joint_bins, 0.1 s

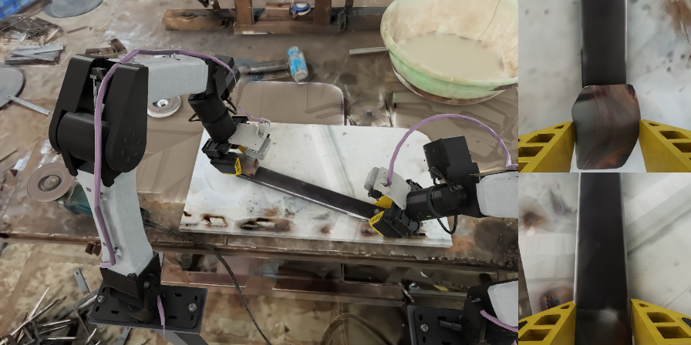R joints 15 78 24 -12 -32 -50, 216 -142 30, 21 61 -77, 95 -31 1, 37. L joints -15 109 75 -57 20 93, 311 149 61, -11 -32 -94, -95 31 0, 48. Camera -163 18 703, 57 11 -82, 10 -99 -7

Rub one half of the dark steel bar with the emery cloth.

128 128 128 128 128 128 0 128 128 128 128 128 128 11
